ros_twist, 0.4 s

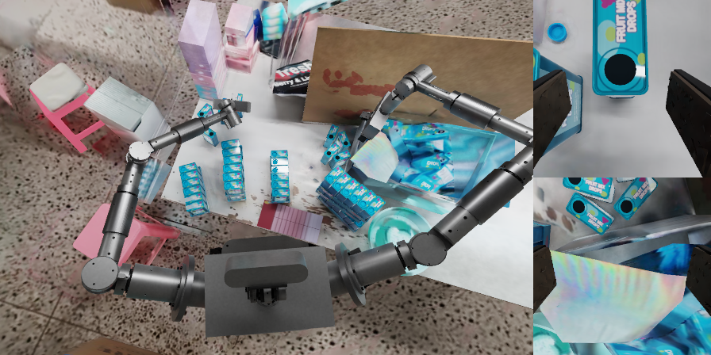R 479 -427 287, 3 5 -100, 80 -60 0, 78. L 728 81 112, 47 -9 -88, -18 -98 0, 57. Camera -4 -3 1340, 29 -2 -96, -8 -100 0

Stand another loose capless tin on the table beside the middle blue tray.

right_twist: {linear: {x: 0.000, y: 0.000, z: 0.000}, angular: {x: 0.00, y: 0.00, z: 0.00}}
right_gripper: {position: 0.078}
left_twist: {linear: {x: -0.010, y: 0.001, z: 0.036}, angular: {x: -0.01, y: 0.00, z: -0.01}}
left_gripper: {position: 0.060}
